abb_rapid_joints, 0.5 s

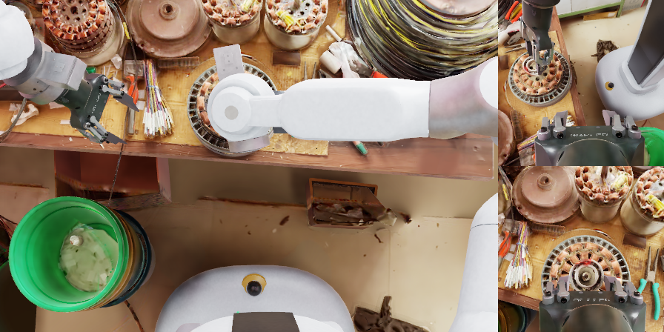R joints 14 75 -78 97 144 -9 67, 471 41 520, 34 5 -94, 17 -99 0, 55. L joints 123 39 -55 -97 -49 -8 54, 400 215 606, -15 -44 -89, -95 32 0, 59. Camera 142 16 1583, 19 0 -98, -2 -100 0
T_ROB_R: MoveAbsJ [14.4,75.1,-77.6,96.6,144.2,-9.3,67.2], vmax, fine, tool0;
T_ROB_R: g_MoveTo 55.4;
T_ROB_L: MoveAbsJ [122.8,39.0,-54.7,-97.0,-48.7,-7.6,53.5], vmax, fine, tool0;
T_ROB_L: g_MoveTo 58.6;

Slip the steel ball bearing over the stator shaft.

T_ROB_R: MoveAbsJ [13.1,75.6,-78.5,95.4,142.8,-8.8,66.1], vmax, fine, tool0;
T_ROB_R: g_MoveTo 14.7;
T_ROB_L: g_MoveTo 59.6;
